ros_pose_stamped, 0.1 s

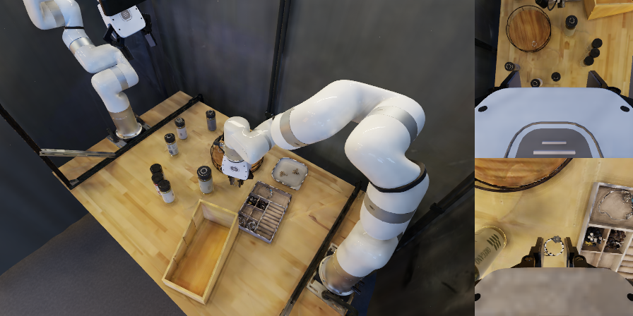R 47 -89 88, -1 1 -100, 31 -95 -1, 26. L 39 278 488, 6 -41 -91, -100 -7 -3, 89. Camera -386 -436 895, 50 40 -77, 62 -79 0
right_pose: {position: {x: 0.0470, y: -0.0888, z: 0.0880}, orientation: {x: -0.988, y: -0.155, z: 0.003, w: 0.004}}
right_gripper: {position: 0.0262}
left_pose: {position: {x: 0.0393, y: 0.2782, z: 0.4884}, orientation: {x: 0.711, y: -0.670, z: 0.166, w: 0.134}}
left_gripper: {position: 0.0888}

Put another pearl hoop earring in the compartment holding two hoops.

right_pose: {position: {x: -0.0016, y: -0.1390, z: 0.0847}, orientation: {x: -0.993, y: -0.116, z: 0.003, w: 0.005}}
right_gripper: {position: 0.0155}
